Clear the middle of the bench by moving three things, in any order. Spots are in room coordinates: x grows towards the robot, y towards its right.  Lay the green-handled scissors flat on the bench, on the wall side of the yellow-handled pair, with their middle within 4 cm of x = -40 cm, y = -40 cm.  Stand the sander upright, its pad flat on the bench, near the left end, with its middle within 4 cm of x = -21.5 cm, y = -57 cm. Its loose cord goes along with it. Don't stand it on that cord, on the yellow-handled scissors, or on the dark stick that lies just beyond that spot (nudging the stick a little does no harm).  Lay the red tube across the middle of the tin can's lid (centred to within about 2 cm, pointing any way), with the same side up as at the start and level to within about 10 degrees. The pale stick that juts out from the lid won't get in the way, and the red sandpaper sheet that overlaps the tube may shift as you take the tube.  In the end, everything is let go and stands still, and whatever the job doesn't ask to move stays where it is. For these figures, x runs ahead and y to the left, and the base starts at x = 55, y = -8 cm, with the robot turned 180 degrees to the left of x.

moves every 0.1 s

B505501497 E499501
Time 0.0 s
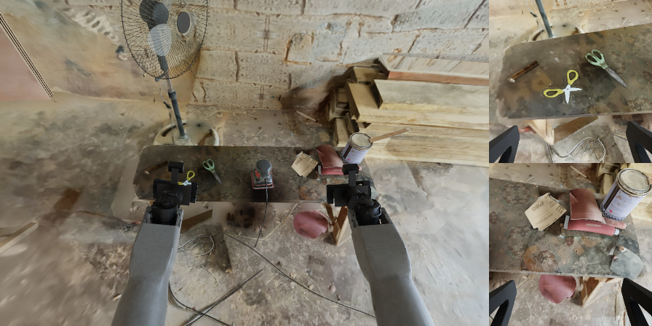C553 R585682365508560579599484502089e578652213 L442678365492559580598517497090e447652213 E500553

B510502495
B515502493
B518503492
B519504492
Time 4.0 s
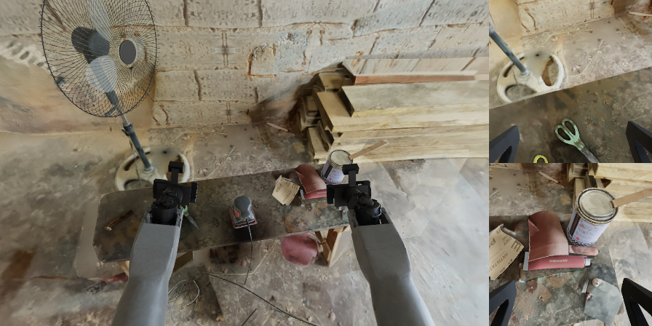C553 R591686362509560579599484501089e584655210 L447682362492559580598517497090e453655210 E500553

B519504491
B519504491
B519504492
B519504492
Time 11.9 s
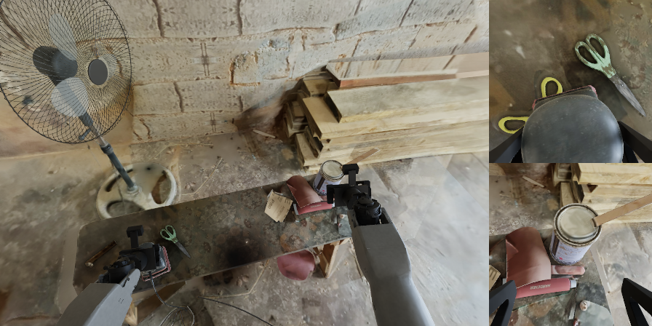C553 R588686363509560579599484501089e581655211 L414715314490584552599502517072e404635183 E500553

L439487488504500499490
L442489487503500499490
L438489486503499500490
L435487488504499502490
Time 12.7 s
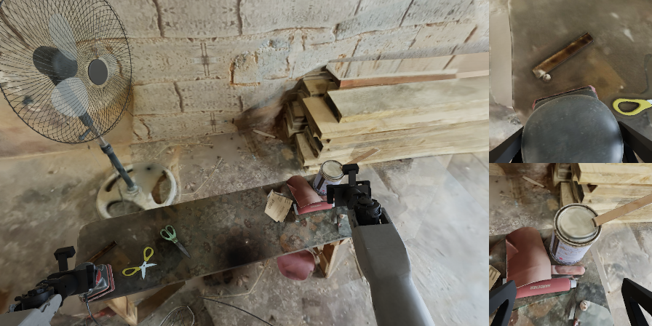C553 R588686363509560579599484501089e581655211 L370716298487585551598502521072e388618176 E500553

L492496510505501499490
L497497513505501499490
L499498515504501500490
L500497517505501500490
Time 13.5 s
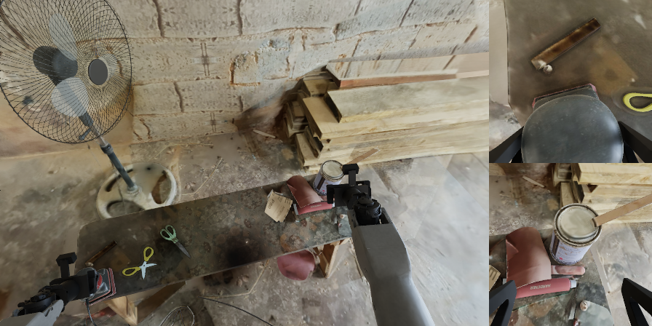C553 R588686363509560579599484501089e581655211 L369724296488585551598501521072e388619177 E500553

L500500500
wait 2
L501497502
L501494503
L498486507
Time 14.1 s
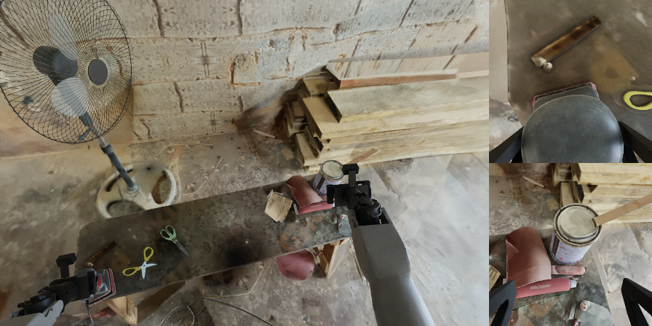C553 R588686363509560579599484501089e581655211 L369724295488586550598501521072e388619177 E500553

L496477512
L495476520
L494476529504501501490
L495482531505501500490
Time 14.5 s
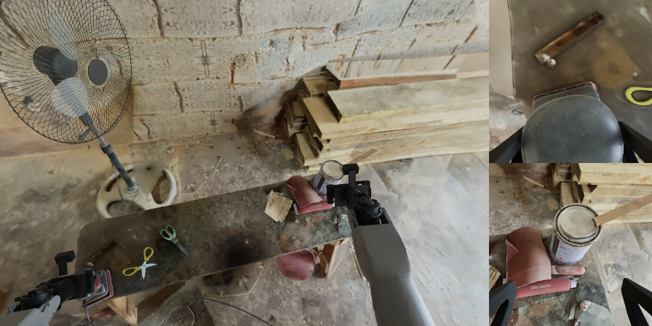C553 R588686363509560579599484501089e581655211 L368721296488588546598502521072e387618178 E500553

L496489528505501500490
L498495518505500500490
L500498511504500500490
L502499508504500500490
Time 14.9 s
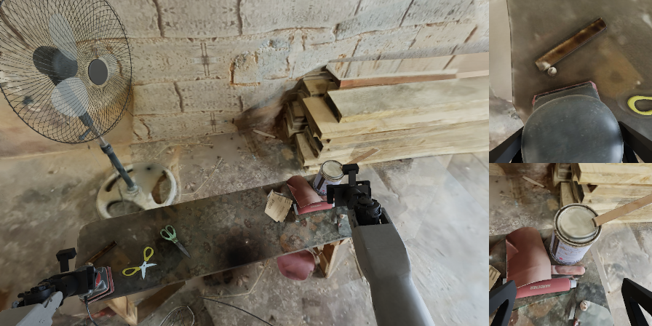C553 R588686363509560579599484501089e581655211 L368723298488588547598502521072e387620180 E500553

L502500508504501500490
L503500507503501500490
L503500505
L502499504
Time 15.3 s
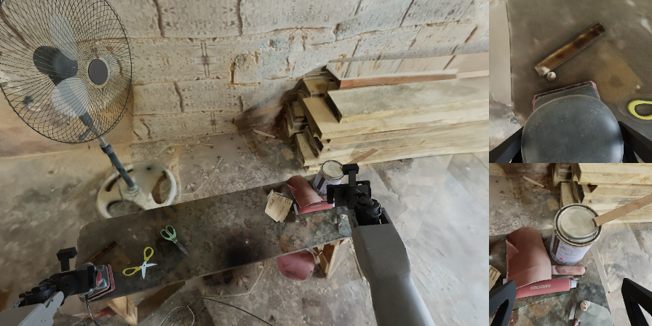C553 R588686363509560579599484501089e581655211 L367724299488587548598502521072e388620181 E500553

L501498504
L502497505
L502497505
L502498504
L501498504
L501497504
L501498504
L502498503
L501498504
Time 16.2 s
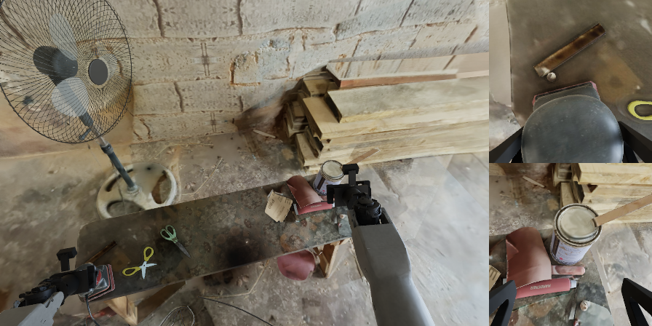C553 R588686363509560579599484501089e581655211 L367724299488586549598502521072e388620181 E500553

L501498504502500500519
L501498504502500500519
L502498503501500499517
L504500500
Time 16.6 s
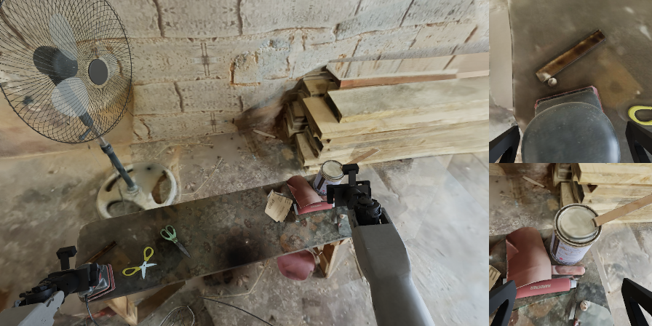C553 R588686363509560579599484501089e581655211 L367723301487585551598503521089e388620181 E500553

L503501498
L503501499
L503501499
L503497498
L503494497
L504480494
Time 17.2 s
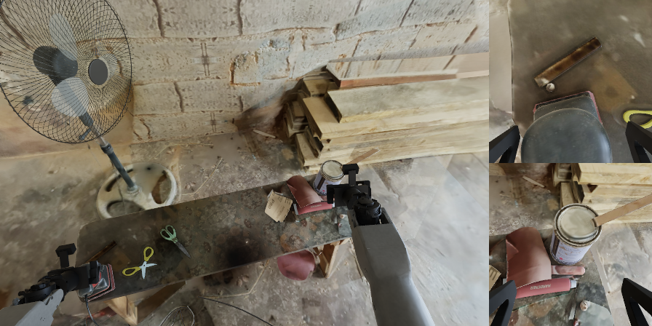C553 R588686363509560579599484501089e581655211 L368720302488585552598502521089e387619180 E500553

L504471488
L509469489
L514474491498500500500
L528485501498496498500
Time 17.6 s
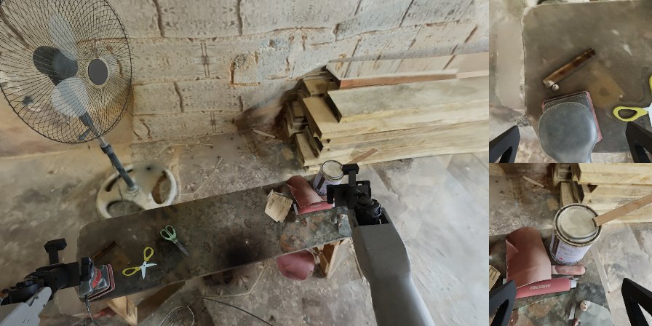C553 R588686363509560579599484501089e581655211 L369706301485585551597504523089e387616175 E500553

L540495507498493497500
L557502518499490496500
L566503528499489496500
L566511538500487495489
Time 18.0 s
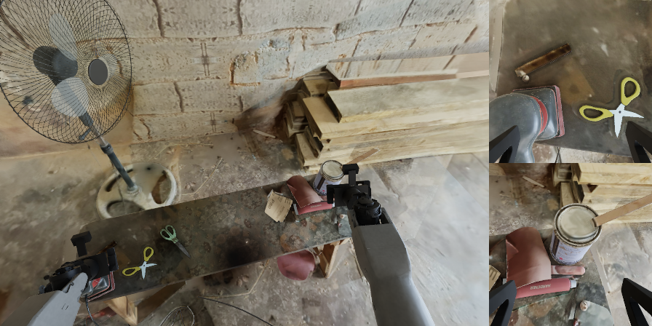C553 R588686363509560579599484501089e581655211 L388708307479586546593504536086e399629178 E500553

L562518544500486495489
L555530548499486496494e551545551
L553541551499485496500e554542560
L554548556499484496500e561539567
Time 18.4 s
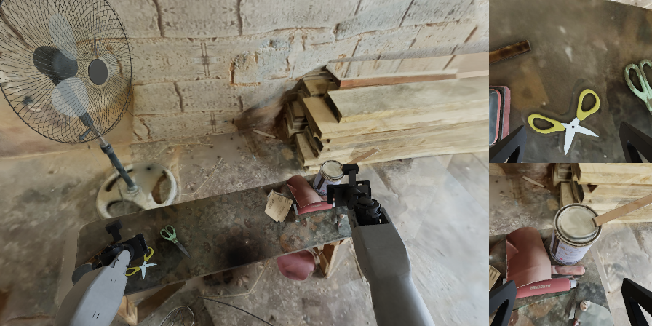C553 R588686363509560579599484501089e581655211 L404717319474588541587502549078e415643192 E500553

L552551560499483496500e569536574
L555551561498483496500e573531577
L558552560498484496500e574524580
L553544552498487496500e565516570
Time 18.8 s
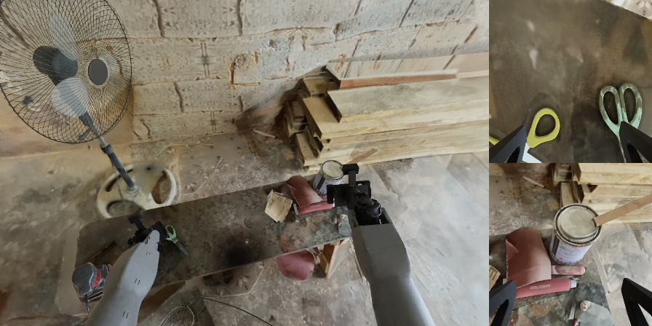C553 R588686363509560579599484501089e581655211 L414731334469588535578502563078e432651210 E500553

L546536543499490497500e556510559
L534523530499493497500e540505541
L523511517500497497500e525502522
L509503505
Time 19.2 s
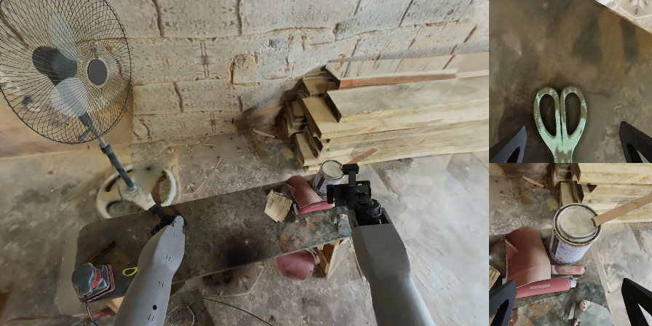C553 R588686363509560579599484501089e581655211 L426738345469589533573500568078e447654224 E500553

L498503497
L499504495
L501503496
L501503496
L500503496
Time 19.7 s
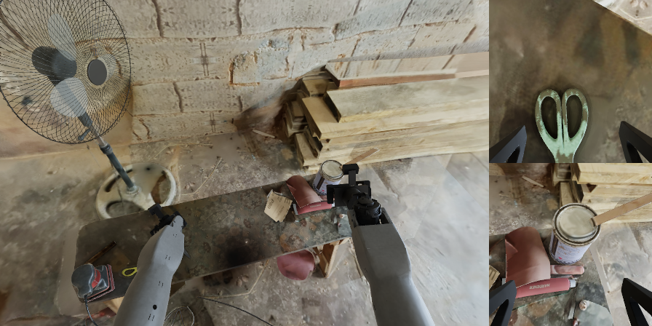C553 R588686363509560579599484501089e581655211 L425738344469589533573500569078e447654224 E500553

L500503497
hold
hold
hold
L499502500
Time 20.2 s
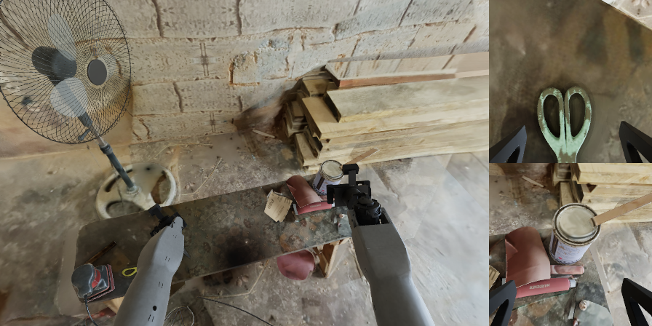C553 R588686363509560579599484501089e581655211 L425739344469589532573500569078e447654224 E500553

L497505501
L496505501499499500500
L496504502e508500506
L497502506e510500507
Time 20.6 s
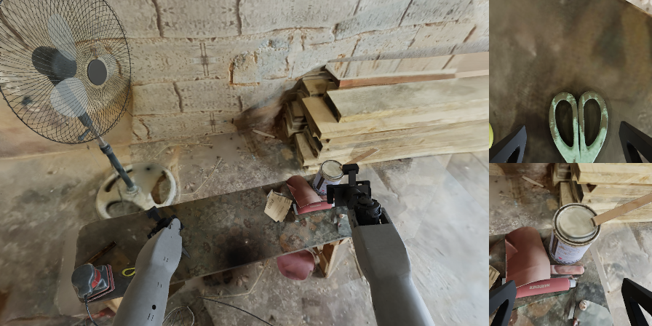C553 R588686363509560579599484501089e581655211 L421741343467589531571502570078e447654225 E500553

L502502506
L506505505
L503506503500499499500
L499504503
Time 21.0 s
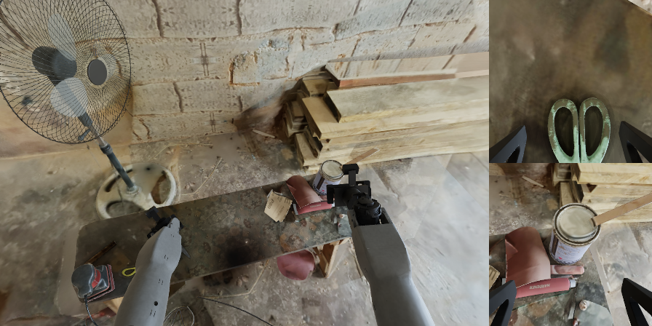C553 R588686363509560579599484501089e581655211 L421744343468590530571502570078e448653227 E500553

L500503504
L500503505e508500507
L499503504e509500506
L503503503
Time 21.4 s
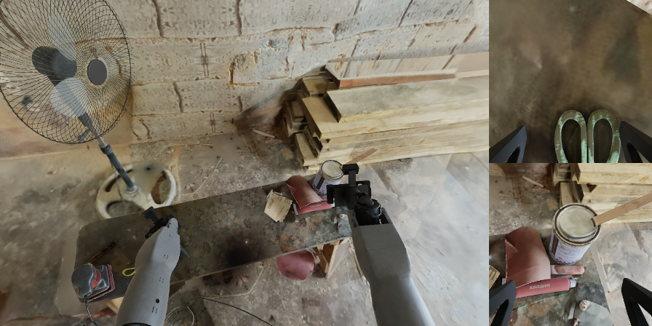C553 R588686363509560579599484501089e581655211 L418745344467589530570502571078e450653228 E500553

L506504504
L505504504
L504503503
L500500500
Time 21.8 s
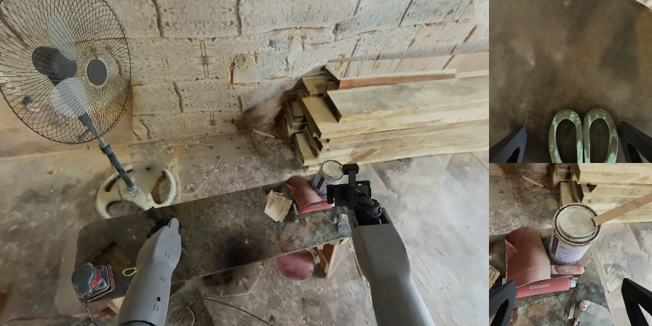C553 R588686363509560579599484501089e581655211 L419746344468590530570501571078e450653229 E500553

L500500500
hold
L503501501
L503500501500500500494
L502500501500500500494
L502500501500500500488
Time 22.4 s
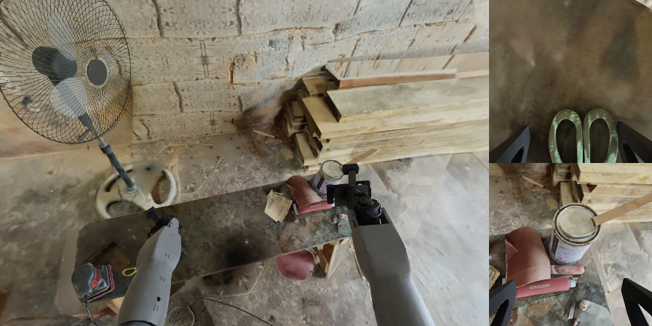C553 R588686363509560579599484501089e581655211 L419746344468590530570502571070e450653229 E500553

L502500501500500500488
L502500501500500500488
L502500501500500500488
L502500501500500499488
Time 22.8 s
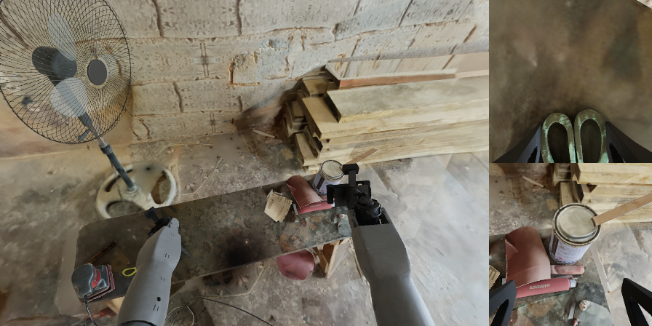C553 R588686363509560579599484501089e581655211 L418746344467590530570502571052e450653229 E500553

L502500501500500499488
L502500501500500499488
L502500501500500500494
L503500501501501500494
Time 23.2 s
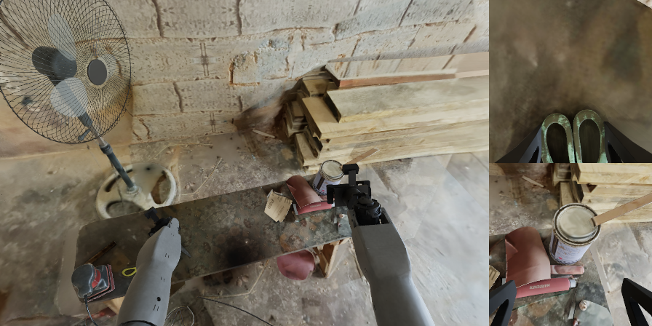C553 R588686363509560579599484501089e581655211 L418746344467590530570502571050e450653229 E500553

L503500501500501499494
L502500501500500499504
L502499502
L502500501
L502500501
L502500501
L502500501
L502500501
L502500501
hold
L502500501
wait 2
L501497501
L501494501
L498483501
L493473501
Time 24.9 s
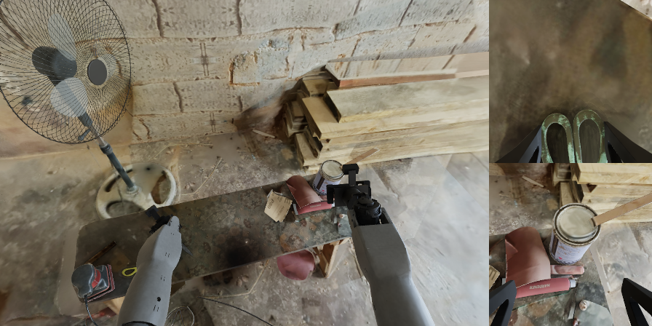C553 R588686363509560579599484501089e581655211 L420743345469590530571500571050e451653229 E500553

L480475504500495502500
L471483506500491502500e508499512
L456491512500486502500e507495529
L449494520500483501500
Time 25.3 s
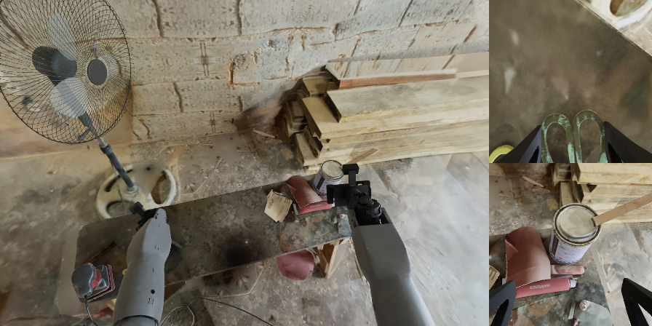C553 R588686363509560579599484501089e581655211 L407739346464590525559501581050e452652235 E500553

L447494527501482501500
L443492527500482502500
L448493522500485502500
L456497516500487502500
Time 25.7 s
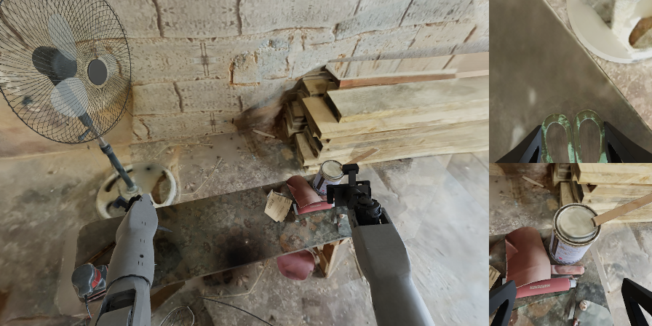C553 R588686363509560579599484501089e581655211 L389739355460590516540501592050e447645253 E500553

L473505509500493502500e492483532
L485510505e495487524
L495515500
L498517498
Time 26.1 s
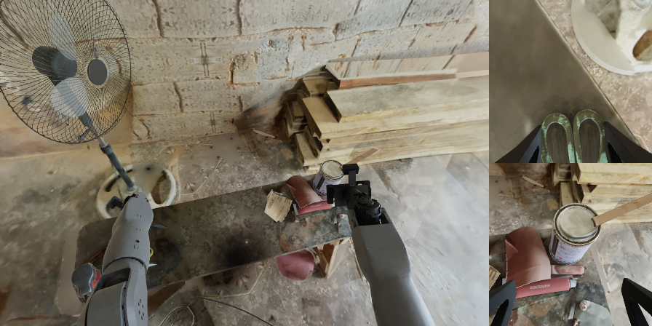C553 R588686363509560579599484501089e581655211 L385745356459590515536500593050e445640263 E500553

L494509499
L491501501
L492498502
L500500500500500500500
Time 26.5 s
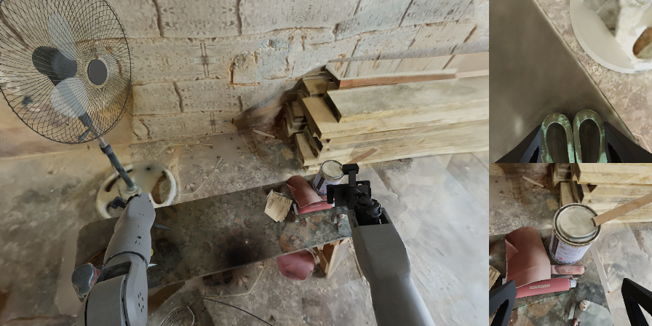C553 R588686363509560579599484501089e581655211 L386746358459590516536500593050e445639265 E500553

L500500500500500500500
L498499499
L496499499
L497499499
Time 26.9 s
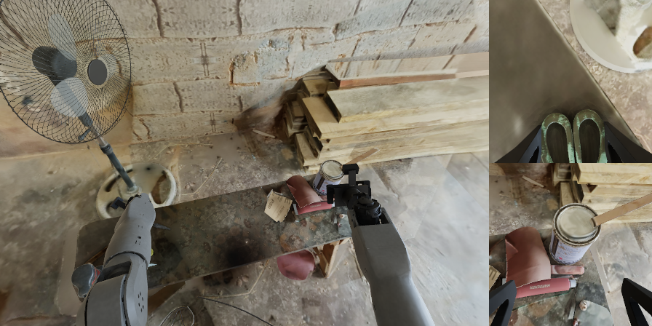C553 R588686363509560579599484501089e581655211 L386746357459590515536500593050e445639265 E500553

L496498499500500501522
L496498500500500501522
L496499497499500501514
L497499498
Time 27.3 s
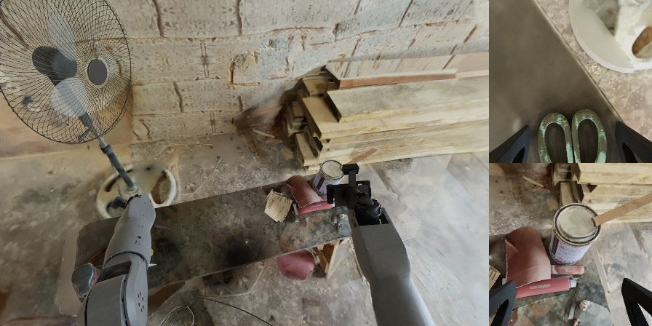C553 R588686363509560579599484501089e581655211 L386746358460590516536500593071e445639265 E500553

L496500497
L496499497
L496499498
R501503500498496498460 L496497497
R501506500497493496460 L496494497
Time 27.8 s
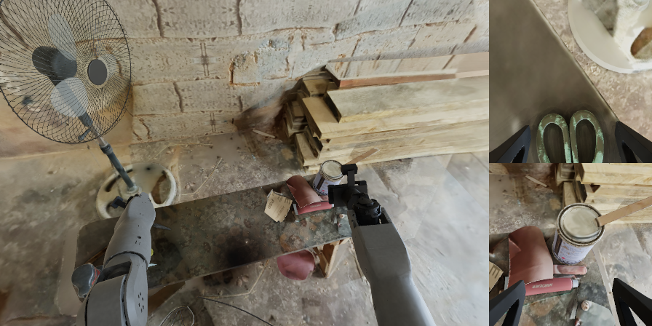C553 R587686363506561579599484505063e584655212 L386745359459590517536499593071e445639264 E500553

R507511500494486491470 L498482495
R510516500492481488491 L499473491
R515517501490478485500e565483516 L503470487500502502500
R518517501490478484500e565479521 L506470484500504503500
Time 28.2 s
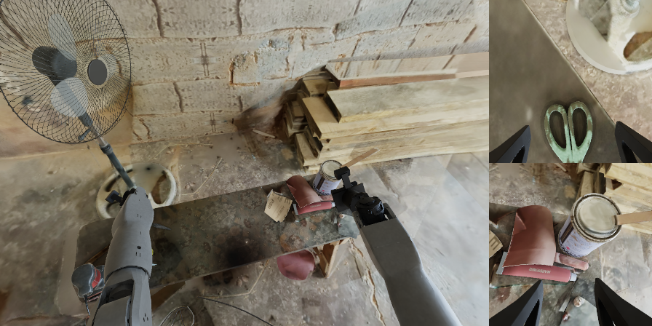C553 R587692362496569573592474530043e600651215 L387733358459589518538499592071e449645254 E500553

R517517501490476484500e563475525 L509473479501508505500
R516518501489475484500e559473528 L509475478502510507500e520519455
R518518502490475483500e554471531 L509477475502511508500e520516455
R520516504490476483500e547470534 L516479477502511506500
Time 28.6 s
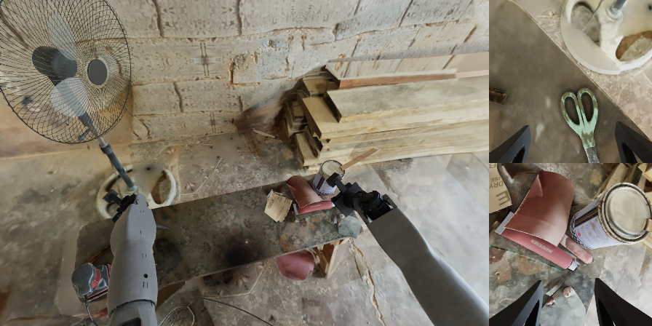C553 R587700361488578561575466557043e617644222 L390722352455585527549499587071e454651240 E500553

R520514506491477484500e538471535 L516478478502511507500
R519509509493479486500 L509476477502510508500
R515508510493480487500 L505480479501509507500
R511510508492480488500 L502485482500507506500e503504473
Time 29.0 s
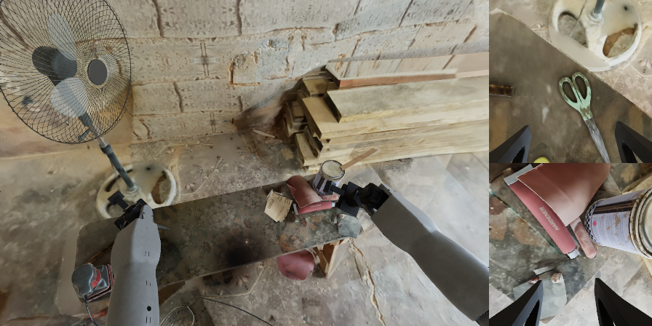C553 R592709360488590542540465585043e629633236 L398713346454580539563499577071e456655223 E500553

R510510509493480488500 L497490488500504504500e505502485
R509510510493480488500 L498495493
R507517512495484493500 L500498496
R507522516498488498500 L499498497
